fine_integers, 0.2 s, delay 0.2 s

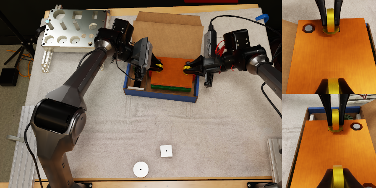R 393 -77 117, 10 86 -49, 99 -11 0, 9. L 405 21 117, -10 -79 -61, -99 12 0, 9. Camera 11 33 853, 37 6 -93, 0 -100 -7
39285,-7656,11671,-16820,-14978,-9773,867,40499,2074,11658,15524,-17536,7690,896

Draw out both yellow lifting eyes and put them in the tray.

39180,-7570,8561,-16819,-15029,-9730,0,40396,1967,8698,15594,-17453,7651,0
